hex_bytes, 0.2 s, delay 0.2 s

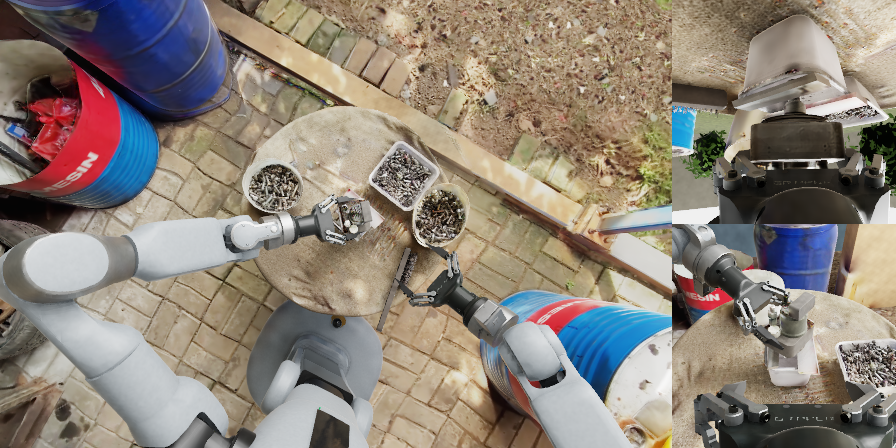R 162 848 -19, -58 61 53, 68 0 74, 101. L 53 926 91, 89 41 21, -22 -1 97, 80. Camera 1047, -1 100 7, 100 1 0

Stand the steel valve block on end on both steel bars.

80080080080080080001082A80980D7F97F97F3706
